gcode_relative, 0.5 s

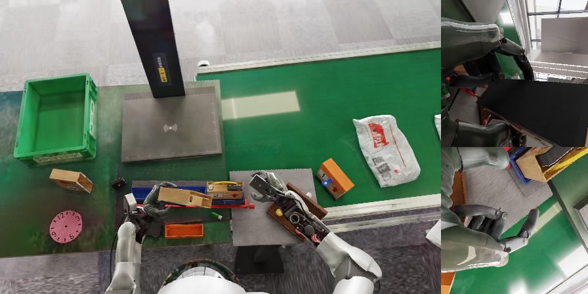R 459 -166 145, 4 75 -66, 100 -3 1, 58, tips 23 105 123, 22 173 124, 2 108 56, -15 114 66, -36 110 60. L 379 124 284, -24 -87 43, -96 16 -22, 52, tips 21 -105 128, 23 -169 128, 2 -109 60, -15 -115 69, -37 -114 64. Camera 73 -34 1300, 43 -1 -90, -3 -100 -1

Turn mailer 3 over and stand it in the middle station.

T1 G91 G1 X-12.4 Y17.2 Z17.8 A9.6 B-2.9 C-0.2 S62.3
T2 G91 G1 X-0.1 Y-0.2 Z-0.3 A0.0 B0.0 C0.0 S5.0
